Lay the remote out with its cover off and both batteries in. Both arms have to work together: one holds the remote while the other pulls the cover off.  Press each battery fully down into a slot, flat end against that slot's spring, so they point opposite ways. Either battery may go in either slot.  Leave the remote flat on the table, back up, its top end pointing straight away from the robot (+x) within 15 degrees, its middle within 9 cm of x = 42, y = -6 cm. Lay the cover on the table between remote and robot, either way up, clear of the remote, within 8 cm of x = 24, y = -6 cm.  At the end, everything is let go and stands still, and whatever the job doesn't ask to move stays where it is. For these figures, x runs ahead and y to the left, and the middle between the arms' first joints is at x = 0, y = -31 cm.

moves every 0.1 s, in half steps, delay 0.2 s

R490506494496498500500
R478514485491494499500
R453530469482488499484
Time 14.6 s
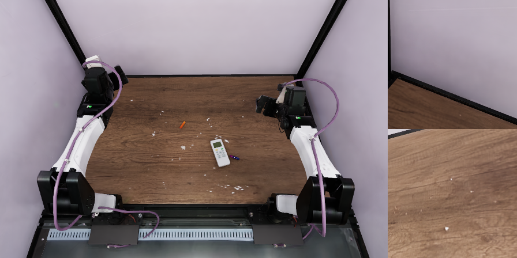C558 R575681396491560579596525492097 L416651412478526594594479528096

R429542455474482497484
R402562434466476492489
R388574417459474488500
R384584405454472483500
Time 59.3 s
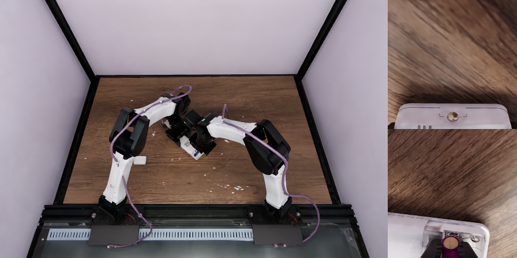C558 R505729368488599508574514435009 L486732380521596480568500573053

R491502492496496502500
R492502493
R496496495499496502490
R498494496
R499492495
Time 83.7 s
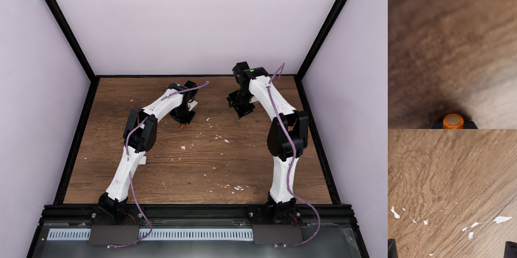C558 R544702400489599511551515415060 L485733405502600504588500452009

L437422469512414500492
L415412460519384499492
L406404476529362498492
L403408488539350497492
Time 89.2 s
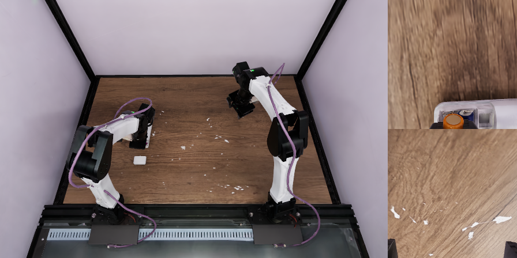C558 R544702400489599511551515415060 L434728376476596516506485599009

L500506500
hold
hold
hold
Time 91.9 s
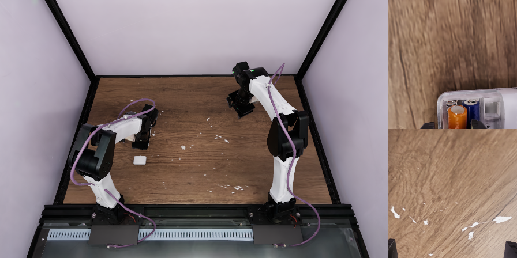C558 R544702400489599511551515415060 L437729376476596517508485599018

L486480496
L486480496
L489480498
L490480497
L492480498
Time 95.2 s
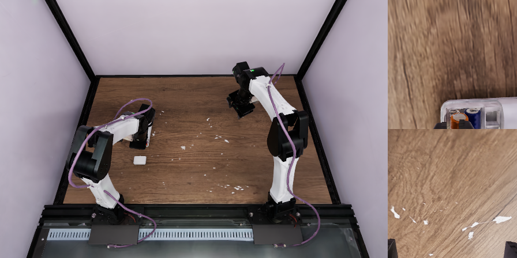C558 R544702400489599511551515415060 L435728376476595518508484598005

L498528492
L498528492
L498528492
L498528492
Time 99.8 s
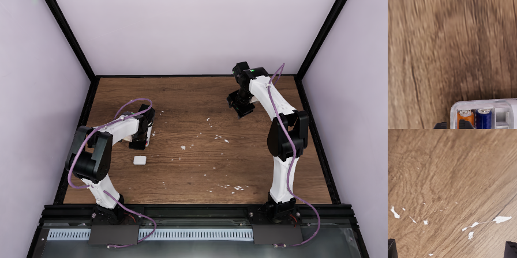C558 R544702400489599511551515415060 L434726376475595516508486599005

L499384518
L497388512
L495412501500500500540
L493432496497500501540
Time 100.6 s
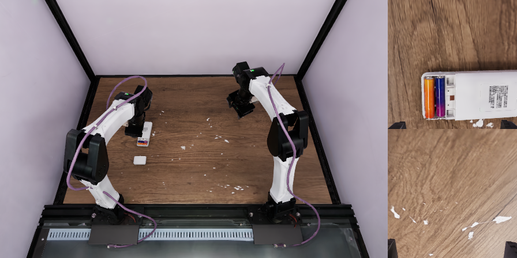C558 R544702400489599511551515415060 L434707380475596515508486599066

L501476503
L500476504505500499500
L500478504505500499500
L501480505507500500500
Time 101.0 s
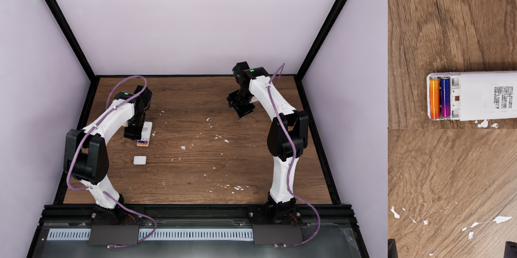C558 R544702400489599511551515415060 L434707380475596514508487599070

L500486504
L499494502
hold
hold
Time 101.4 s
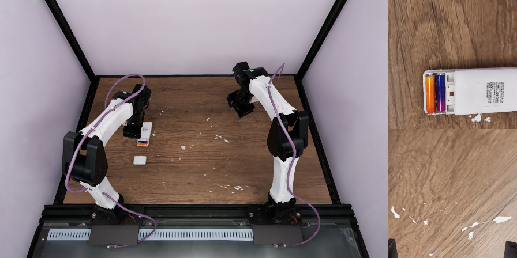C558 R544702400489599511551515415060 L435704380476595518508484598070

hold
hold
hold
hold
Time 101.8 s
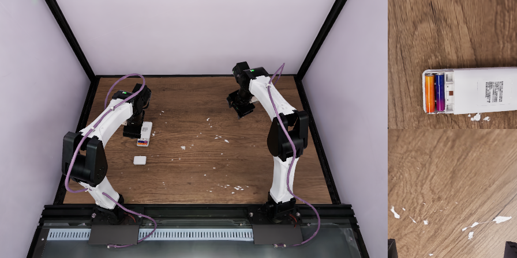C558 R544702400489599511551515415060 L435704380476595518508484598070

hold
hold
hold
hold
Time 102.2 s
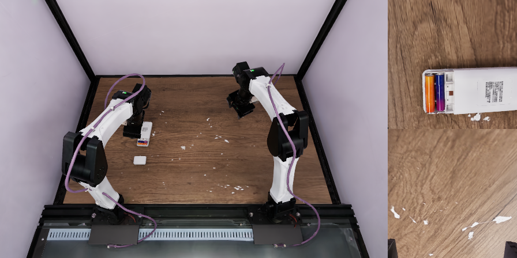C558 R544702400489599511551515415060 L435704380476595518508484598070

hold
hold
hold
hold
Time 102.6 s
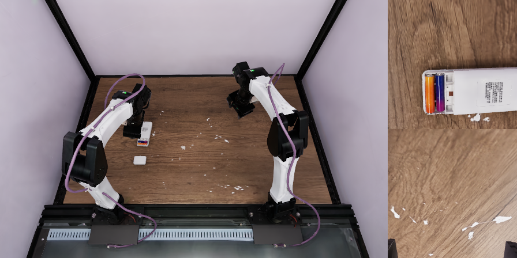C558 R544702400489599511551515415060 L434704380475595518508484598070

done
